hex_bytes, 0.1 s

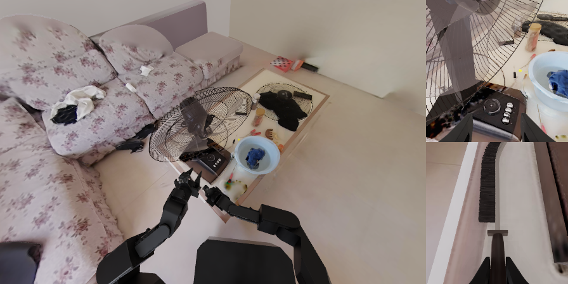R -79 893 161, -59 66 46, 62 0 79, 13. L -101 570 186, 34 29 89, 93 1 -36, 40. Base. Camera 908, -4 86 51, 100 4 0

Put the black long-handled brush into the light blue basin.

800800800800800800FFF80476F7AB84F8098069A8800800800
